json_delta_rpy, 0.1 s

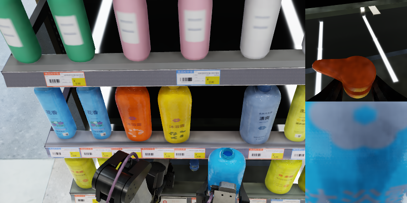R 210 -88 221, 99 -16 0, -16 -99 2, 84. L 382 95 21, 87 -18 -45, -21 -98 -1, 32. Camera -246 5 1077, 66 11 -74, 7 -99 -8

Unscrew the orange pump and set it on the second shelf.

{"right": {"grip": 0.49}, "left": {"position": {"x": -0.6, "y": 0.3, "z": -2.4}, "rotation": {"roll": 0.0, "pitch": 0.0, "yaw": 0.2}, "grip": 0.00}}
